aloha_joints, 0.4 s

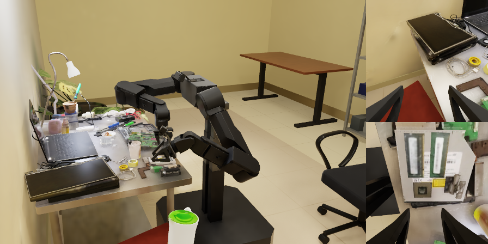R joints -85 1 106 -127 -84 -43 68, 326 80 79, 2 17 -99, 99 -11 0, 44. L joints -17 -38 34 129 55 -12 -60, 440 357 162, 87 -22 -44, -28 -96 -7, 65. Torso joints 140. Base. Camera 741 1657 806, -30 -89 -34, -95 31 0
[-0.289, -0.671, 0.592, 2.260, 0.961, -0.216, -1.042, 0.65, -1.475, 0.022, 1.845, -2.216, -1.474, -0.755, 1.182, 0.44, 0.140, 0.000, 0.000, 0.000]

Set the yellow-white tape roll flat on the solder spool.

[-0.192, -0.797, 0.400, 2.212, 1.012, -0.339, -1.051, 0.66, -1.537, 0.309, 1.822, -2.335, -1.474, -0.565, 1.188, 0.45, 0.140, 0.000, 0.000, 0.001]
